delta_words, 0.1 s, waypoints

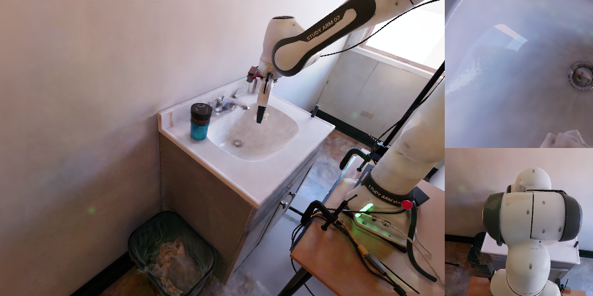R 221 488 763, 5 100 -8, 29 6 96, 47. Camera 575, 10 66 74, 99 -14 0

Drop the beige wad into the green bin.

R left 84 down 14 near 103 tipaway 3 ccw 1 tipleft 1 close 7
